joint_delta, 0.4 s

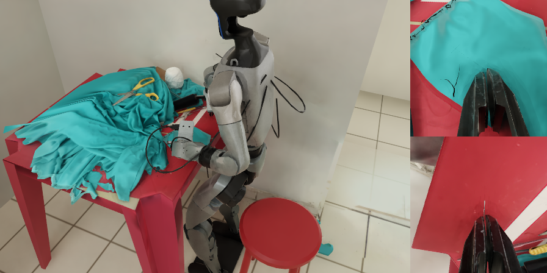R joints -28 -59 68 -30 -33 37 65, 158 -162 14, 0 -1 -100, 88 47 -1, 0. L joints 16 23 -11 -19 20 10 -59, 158 49 10, 25 -73 -63, -95 -31 -2, 0. Camera -277 880 848, 31 -70 -64, -91 -41 0

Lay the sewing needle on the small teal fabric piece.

R411561532457462541605499
